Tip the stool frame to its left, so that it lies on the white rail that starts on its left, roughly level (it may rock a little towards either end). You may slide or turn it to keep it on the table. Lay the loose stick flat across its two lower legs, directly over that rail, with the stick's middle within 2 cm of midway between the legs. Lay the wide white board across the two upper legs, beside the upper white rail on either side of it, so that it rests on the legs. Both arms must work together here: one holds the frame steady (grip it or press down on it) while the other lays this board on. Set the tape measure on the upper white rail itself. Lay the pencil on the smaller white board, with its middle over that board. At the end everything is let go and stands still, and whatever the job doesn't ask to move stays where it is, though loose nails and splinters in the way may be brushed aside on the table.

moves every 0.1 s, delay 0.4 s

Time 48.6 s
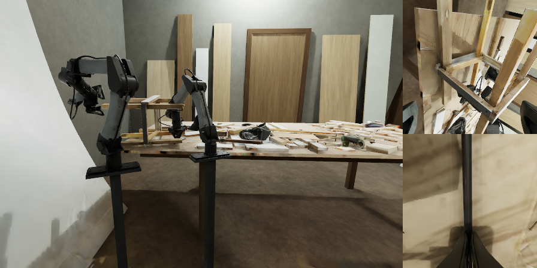C511 R463582579503599510593500463006 L376518509515560579482423562098

R521446492503509503495
R528444490503516504495
R533445489503521504495
R536452484502524503495
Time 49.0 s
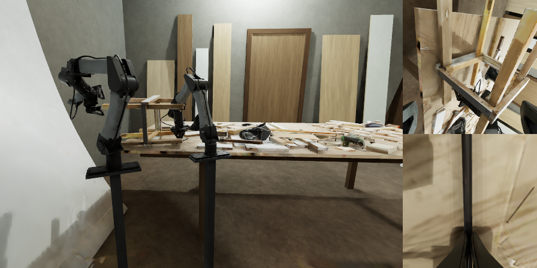C511 R467581576504600508593499462006 L376518509515560579482423562098

R537459479501525502495
R527471480500519501495
R529479475499520500495
R532483471498522499495
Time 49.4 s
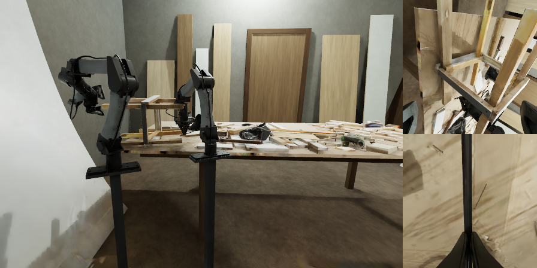C511 R476566575503599511586504449006 L376518509515560579482423562098

R528485475498518499495
R529485474499520499495
R530489471498521498495
R535494465497525497495
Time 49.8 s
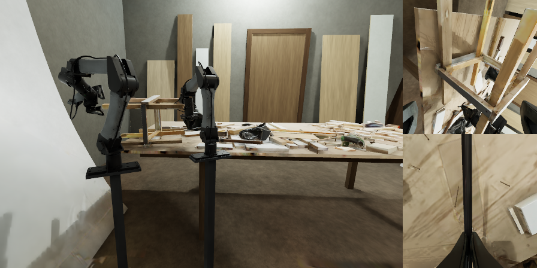C511 R484559570504599511574505433006 L376518509515560579482423562098

R535496464497527496495
R525495474499520497495
R522498476499519497495
R521500478500519496495
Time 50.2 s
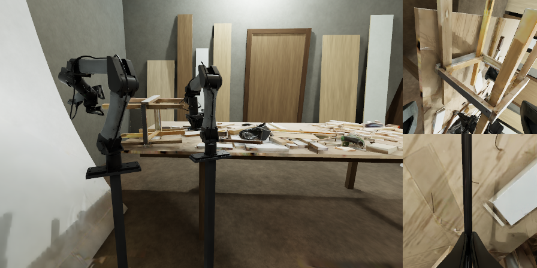C511 R493558563506600507560502420006 L376518509515560579482423562098

R520500479500518496495
R517500482501518497495
R516500486502517497495
R515501487502516497495
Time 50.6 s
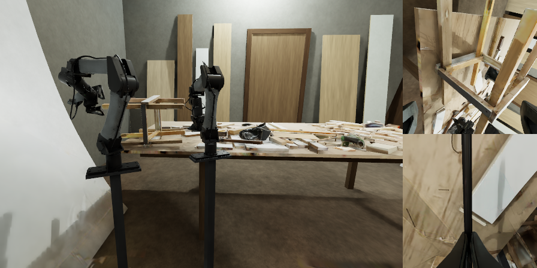C511 R500559556508600502542498409006 L376518509515560579482423562098

R512499490503514497495
R510499493504513498495
R509500496505514498495
R509501498506514498495
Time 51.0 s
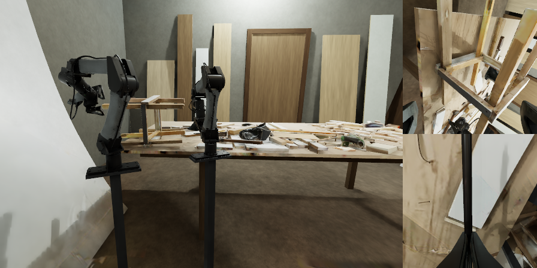C511 R503561551509600498529496404006 L376518509515560579482423562098

R508501499507515499495
R506499500507512499495
R505496502506508499495
R503494503505505499495
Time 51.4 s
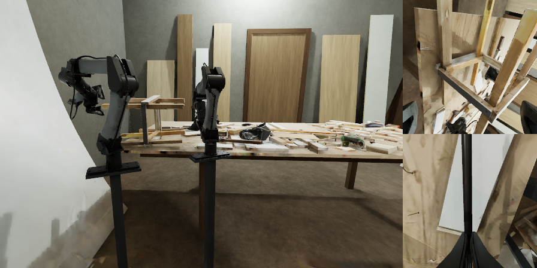C511 R505564548509599496515494401006 L376518509515560579482423562098

R503494502504503499495
R503494502504503499495
R503494502504502499495
R503494501504502499495
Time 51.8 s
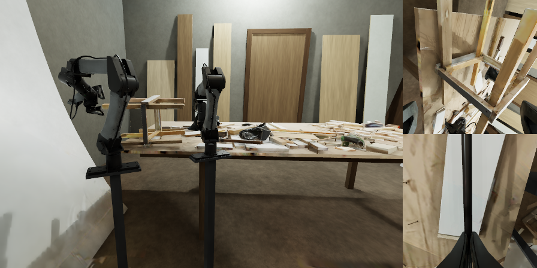C511 R506565547509600497506496400006 L376518509515560579482423562098

R503496501503501498495
R503498500
R503500500
hold
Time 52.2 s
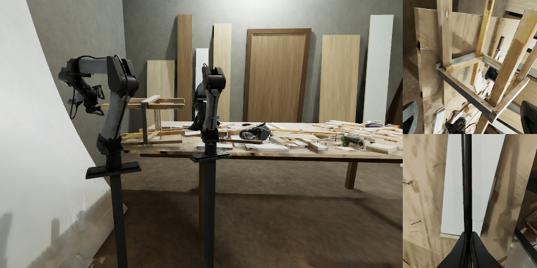C511 R506565548508600499504498400006 L376518509515560579482423562098

hold
hold
hold
hold
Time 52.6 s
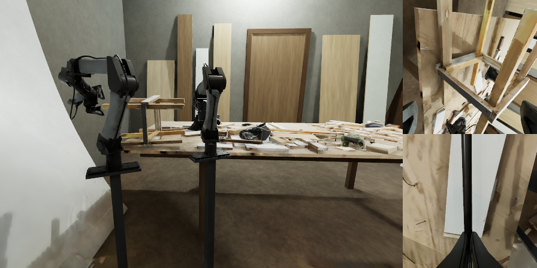C511 R507564548510600501503500400006 L376518509515560579482423562098

R502511498499501501495
R504520497
R504525497499501502495
R502518501
R500515505501500503495
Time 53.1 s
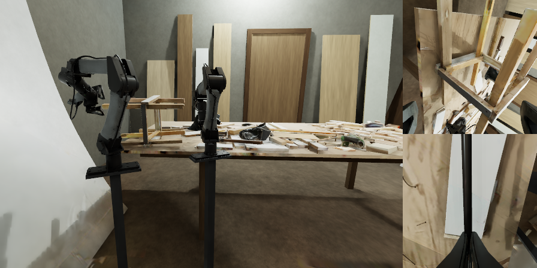C511 R507564548510599501503500400006 L376518509515560579482423562098

R499514506501499503495
R498515504499499503495
R497515502499499503495
R497512502499498503495
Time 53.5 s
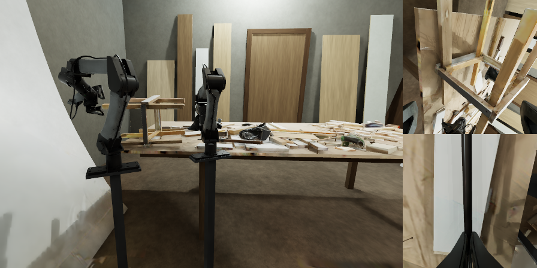C511 R509570546511599499500499400006 L376518509515560579482423562098

R497511502499498503495
R496511503499498503495
R496513502499498503495
R496511501498499503495
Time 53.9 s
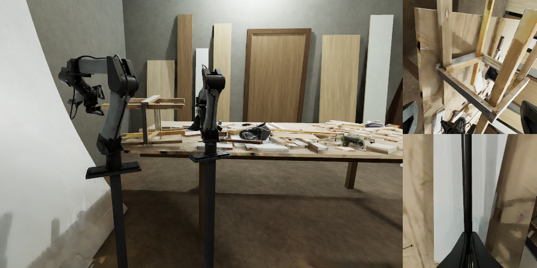C511 R510573546510599500499500400006 L376518509515560579482423562098

R496507501499499503495
R496505501499499503495
R496504500499498503495
R496504500498498503495
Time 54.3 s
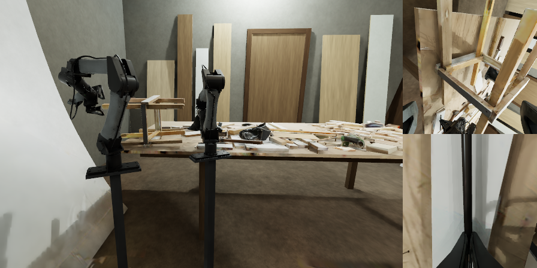C511 R510575547510599500499500400006 L376518509515560579482423562098

R496503500498498503495
R496503500498499503495
R496502500
R497501501
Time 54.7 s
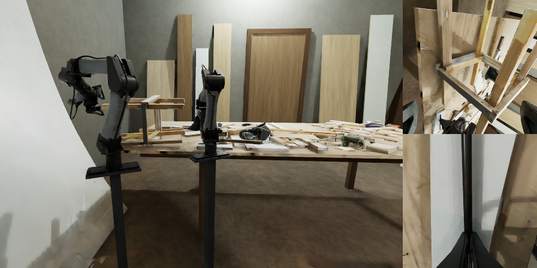C511 R510576547510599500499500400006 L376518509515560579482423562098

R498500501
R498500501
R499495501500500500540 L499500504502499500487
R498490501500500500540 L499501509505499501487
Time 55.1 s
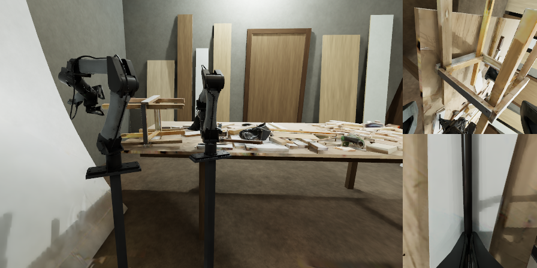C511 R510577547509600499500499400006 L376518509515560579482423562098

R498475502500499500540 L499501513507499502492
R498461502500499499540 L499499515509499503500
R499458500500499499540 L499494515509500504500
R500457502500493497528 L498493515510500504500
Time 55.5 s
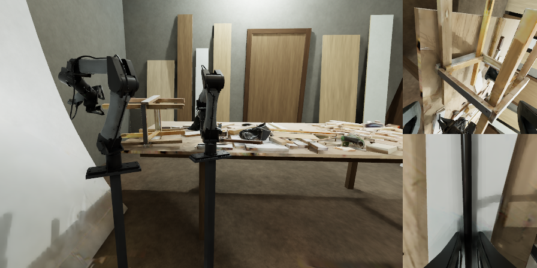C511 R509577546508600498500498400031 L376518509514560579481423562089

R499458506499486495512 L498494515510500504500
R499463508499485495500 L499495514510500503500
R499468515500481493500 L500493514511500504500
R500474518499479491500 L500492516511500504500
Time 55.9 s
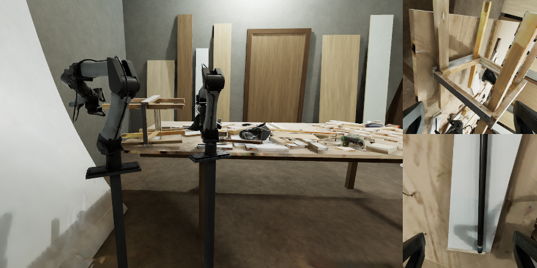C511 R509569550507600501501501400090 L375520512513557581481421558085

R501480515499482491500 L500492514510500504500
R501480521502481491500 L500492514511501505500
R500481525503480491500 L499492514511500505500
R500483523503482492500 L500492512510501504500
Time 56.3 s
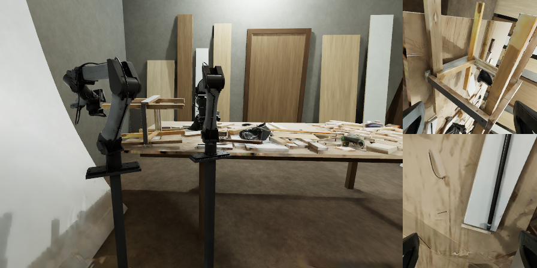C511 R506558557506600505515504401097 L375521514511552584480418553085

R498484528504481492500 L500491513511501505500
R497484533506480492500 L500491514511501505500
R497486530506482493500 L501492512510501505500
R495486535508481493500 L500489513511501505500
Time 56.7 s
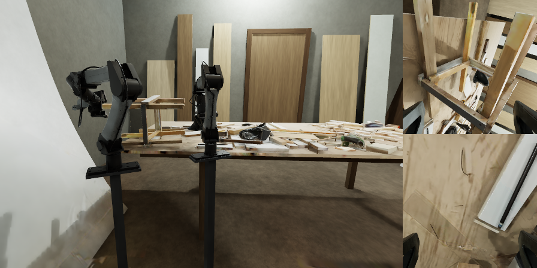C511 R504554565508599509533506406097 L375522517510547587481415549085

R493486540510480493500 L499489513512500506500
R493487539510482494500 L501490512511501505500
R492488542511481494500 L501489512511501506500
R490488545512480494500 L500488512512501506500
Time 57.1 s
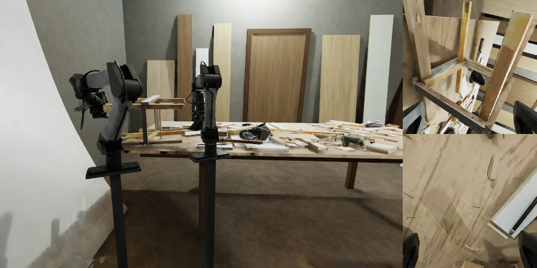C511 R502551573508599513549507413097 L375523520509543590482412544085

R491488541511483494500 L500489511511501506500
R489488545512482494500 L501489511511500506500
R487488547512480494500 L501487512512500507500
R488488542512483495500 L501487510511500507500
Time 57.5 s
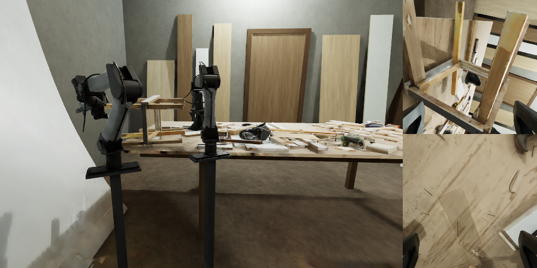C511 R500550581507598518562510422097 L375524522508538592482410539085

R486490544513482495500 L498487510511499507500
R484490546513480495500 L497486511512499507500
R485489543512483496500 L498488510511499507500
R482490546513481496500 L498488510511499507500
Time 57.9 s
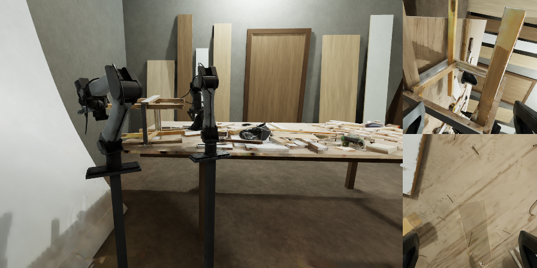C511 R497549594505596526577513437097 L376525525508532594484407533085

R480490547514479496500 L497487510512498507500
R481490542513482497500 L497488509510498507500
R480491544513480497500 L496488510511497506500
R478491547514479497500 L495487511512497507500
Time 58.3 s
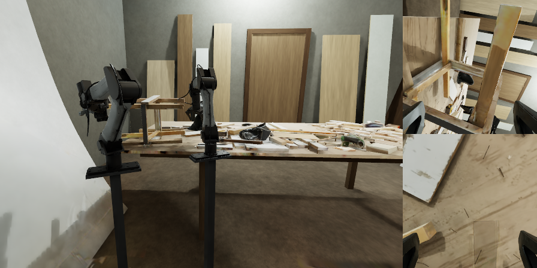C511 R494550603503595532586514450097 L377525526508527596485405528085

R480489541513482498500 L495490509510497506500
R480491543514481498500 L495490509510497506500
R479492546514479497500 L495488510511497506500
R477493553516475497500 L496490511512497506500
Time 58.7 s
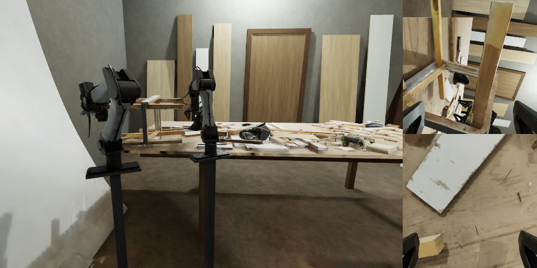C511 R491551614500592539594513469097 L377524528508520598488403521085

R477496555516474496500 L496490511513497506500
R477497551516473496500 L495487510514496506500
R478496549517474496500 L495484510515496507500
R484492538515480498500 L496482507513496506500
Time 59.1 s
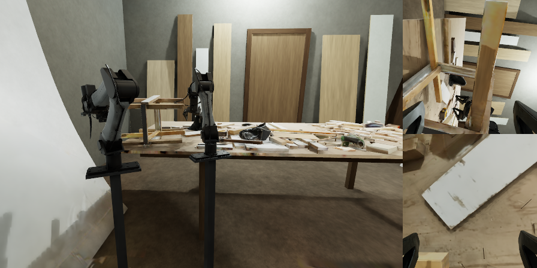C511 R487553625494589545599512489097 L377524530507514599489402515085

R486491535514482498500 L497482506513496506500
R487491533514483498500 L497483505512496506500
R486491534514483499500 L497486505511496505500
R488492526511487499500 L497488504509497504500
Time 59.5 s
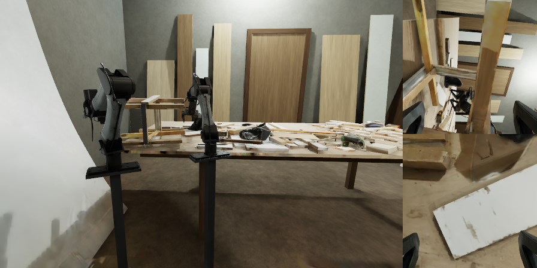C511 R481557637485586549598508515097 L377525533507507599490401508085

R489492524510489500500 L497487503509497504500
R490491522510490500500 L498488503509497504500
R491491522510491501500 L499489502508497504500
R491492521509491501500 L499490502508497504500
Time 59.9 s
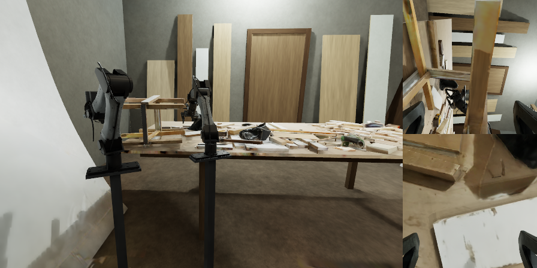C511 R478558642480583552595505530097 L377524534506502600493400502085

R492492521509492501500 L498489502508497504500
R491492521509492501500 L498490502508497503500
R491492519509492501500 L499491502507497503500
R492491517508494501500 L499490501506497503500
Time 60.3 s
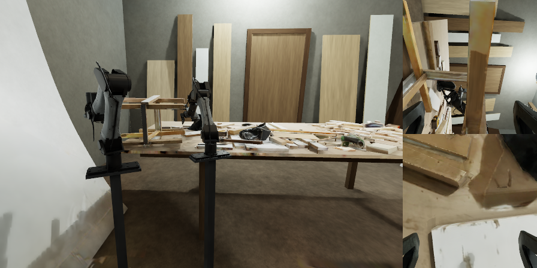C511 R477560646475582552591502540097 L376523535506498600494400498085

R494489515508497501500 L499491500505498503500
R495487514507498502500 L499492500504498502500
R495487513507499502500 L499493500504498502500
R495487513507499502500 L499495500503498501500
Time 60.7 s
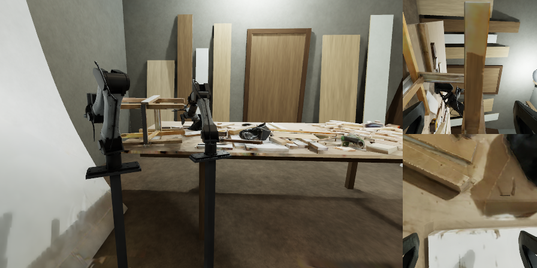C511 R475562648472581551588501547097 L376523536505494600495400495085

R495489512506500502500 L499497500
R495490511506500502500
R497493508504500502500
R498497504
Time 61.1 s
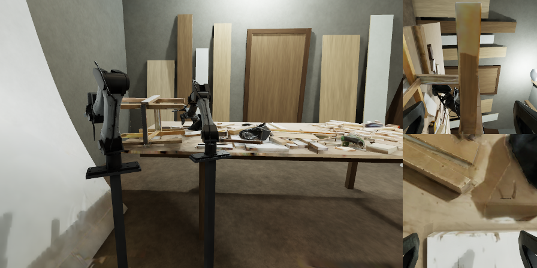C511 R475561649471580552587500549097 L376521536504492600497400492085

R498499502
hold
hold
hold
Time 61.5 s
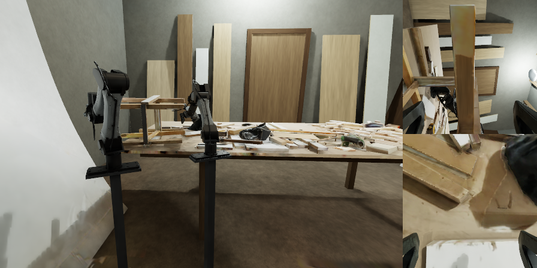C511 R474559652470577556587499549097 L376520536502490599498401490085

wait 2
R497513505
R495527512500499500500
R495529512
R496534512
R495531512
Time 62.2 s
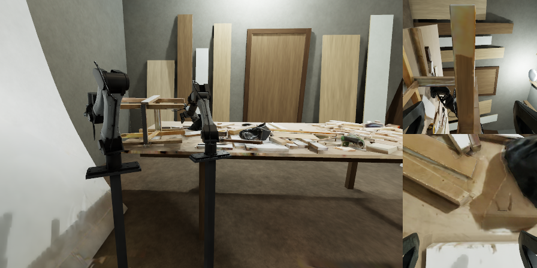C511 R474559652469577556587499549097 L376520536502490599498401490085

R495524512
R496523508
R498519501
R500517496
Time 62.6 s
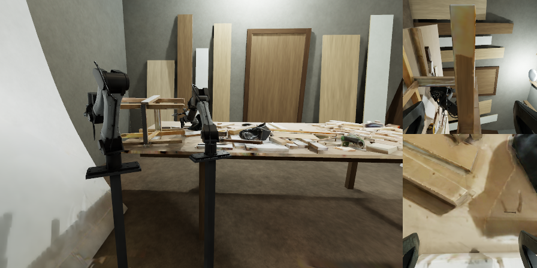C511 R473570656470578555587499549097 L376520536502490599498401490085

R503515487500497500500
R505509482499495499500
R505497479501491500500
R506497472499488498500
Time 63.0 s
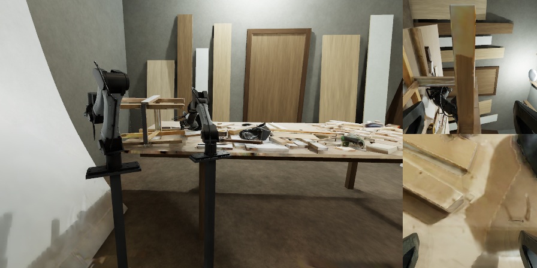C511 R473576658469577556587499549097 L376520536502490599498401490085

R507498466498485497500
R508500465497484496500
R509501464497484496500
R510503463496484495500
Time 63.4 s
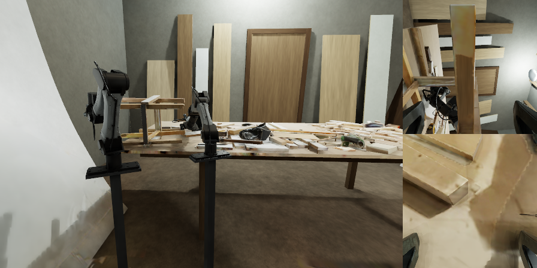C511 R473580656465575557585500552097 L376520536502490599498401490085

R511504462496484495500
R512506461495484495500
R509497465495487495500
R506489470494490495500
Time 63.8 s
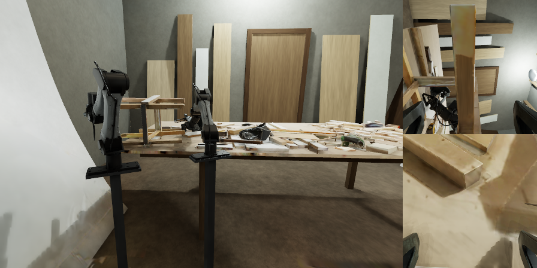C511 R474579651458573553578500562097 L376520536502490599497401490085

R504477476493497496500
R503465480492503498500
R506460485492511499500
R510454492494519500500
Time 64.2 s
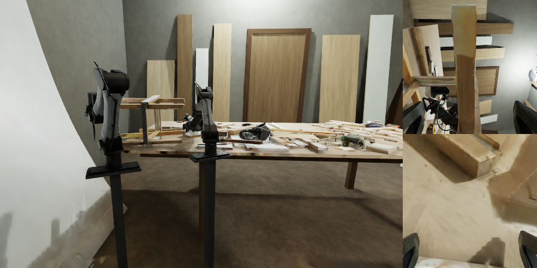C511 R476578647453572550571498571097 L376521536502490600497400490085

R516453495495525501500
R519455496496528501500
R523460495496529501500
R526464494496529501500
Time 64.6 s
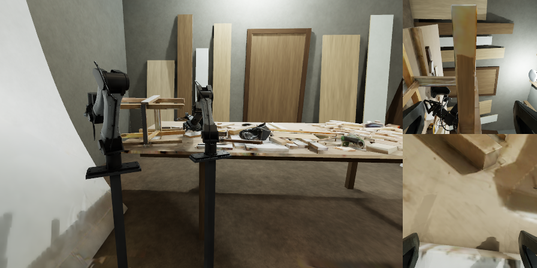C511 R477575643454577545572503569097 L376521536502490600497400491085

R529469491496530501500
R532472489496530501500
R536476487496531501500
R538478486497531501500
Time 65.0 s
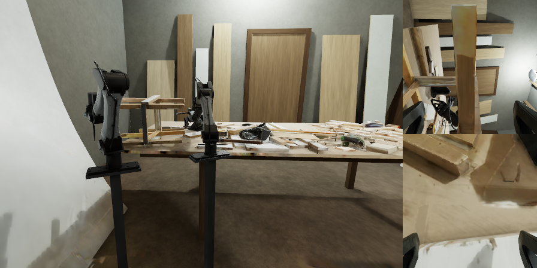C511 R481566644464578551586507550097 L376521536502490600497400491085

R540480485497532501500
R542480485498533501500
R541480486499533501500
R540480485500532501500
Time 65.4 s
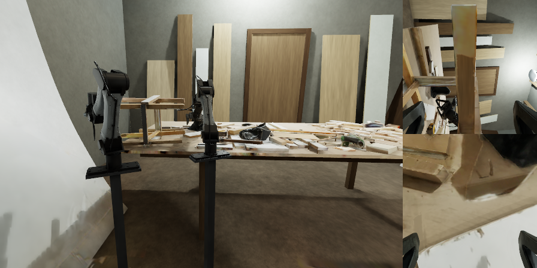C511 R487562644474578557596512527097 L376521536502490600497400491085

R539481484501532501500
R537482484501531500500
R530482486502525499500
R528482487503524499500
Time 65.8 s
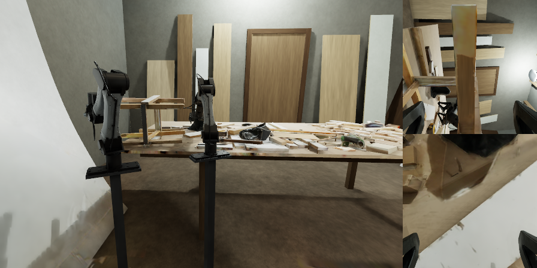C511 R496560642488580559599516499097 L376521536502490600497400491085

R526483486503522499500
R526482487504522499500
R522480489504517498500
R521480490505518498500
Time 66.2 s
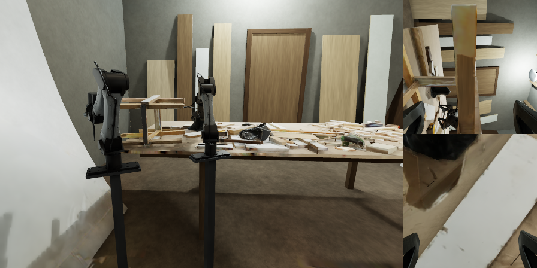C511 R502560640500580560595519476097 L376521536502490600497400491085

R521480490506520498500
R521480490506521498500
R520481490507524498500
R519481491509527498500
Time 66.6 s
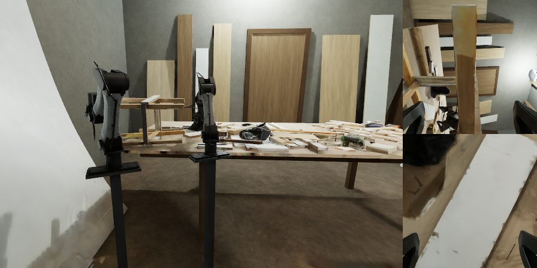C511 R506561639507580559590520461097 L376521536502490600497400491085

R515482491508522498500
R510483491506515497500
R509484491504509496500
R509484491503506496500
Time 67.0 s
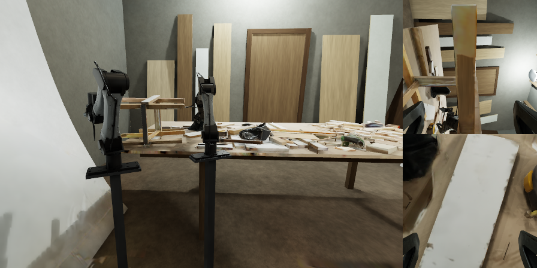C511 R510561638517579559581523446097 L376521536502490600497400491085

R508485491503505495500
R508485491502504495500
R506485493502504496500
R504485496503502497500
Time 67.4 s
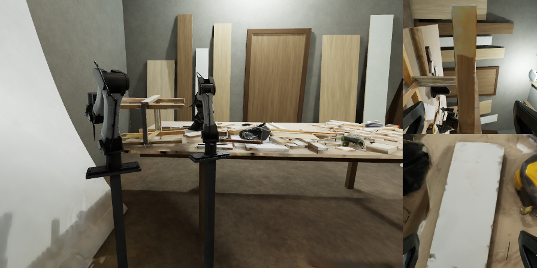C511 R511561638522577559574526438097 L376521536502490600497400491085

R502491497
R502499497
R500503499
R499504500
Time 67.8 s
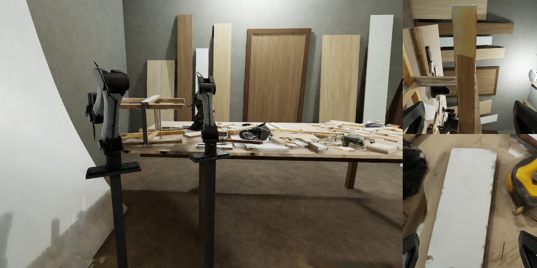C511 R512558637526576560573525436097 L376521536502490600497400491085

R499503500
R499503500
R499503500
R499503500
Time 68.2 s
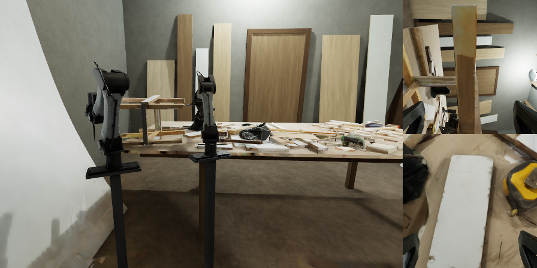C511 R513556636528574561572525436097 L376521536502490600497400491085

R499503500
R499503500
R499503500
R499503500
R499503501
R499503501
R499502501
R499502501
R499502500
R497510503500505499500 L501500506
R494517506502509498500 L501499513
R492524508503514496500 L501498518
R494528510504517495500 L498492521502498502500
R501529513505517495500 L495485522504497504500
R506528515507516496500 L494483522505497505500
R511527514507513497500 L493482521506496505500
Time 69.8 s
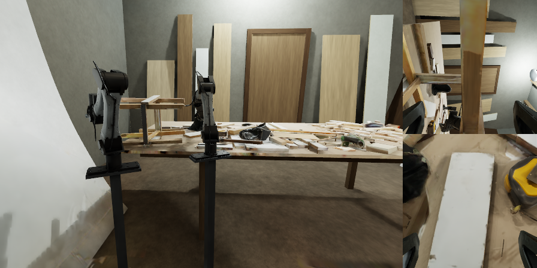C511 R511558636530574560571525434097 L378523538505493600495400493085

R511526513506509497500 L494481521506496506500
R508521510505506498500 L495479522507497506500
R507519508503505498500 L494478522507497506500
R506517505502504498500 L494479516507497506500
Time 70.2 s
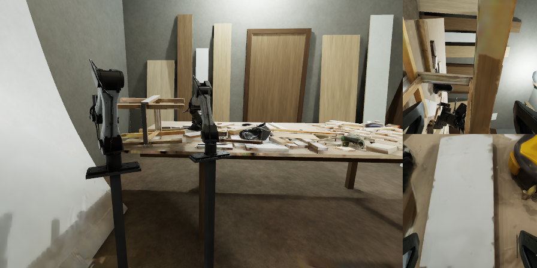C511 R508569638538573557565522427097 L379525544506495600492400496085

R505517504501504498500 L494479509507496506500
R502513507500504498500 L494480504507496506500
R499509510499504498500 L494480503507497506500
R499505510500503498500 L494480503507498506500
